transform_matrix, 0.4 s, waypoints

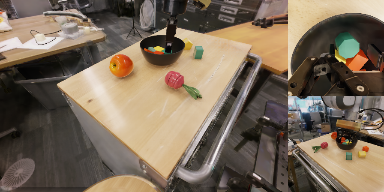R 604 -60 55, -2 14 -99, -46 88 13, 58. Camera 352 387 299, 46 -54 -70, -78 -63 -3
matrix: -0.886 -0.464 -0.020 0.604 -0.462 0.876 0.136 -0.060 -0.046 0.130 -0.990 0.055; gripper: 0.058

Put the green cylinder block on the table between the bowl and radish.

matrix: -0.886 -0.462 -0.019 0.603 -0.461 0.878 0.129 -0.063 -0.043 0.124 -0.991 0.055
